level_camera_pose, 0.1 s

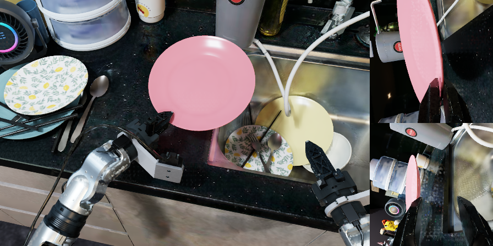R 230 506 277, -22 10 97, 46 89 1, 41. L -33 535 375, 63 18 75, -15 98 -11, 5. Camera 618, 0 83 56, 100 0 0
R557626319478510597546589501041 L492634344563518575485598489005

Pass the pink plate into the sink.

R557626319478510597546589501042 L508633343572504569490599505000
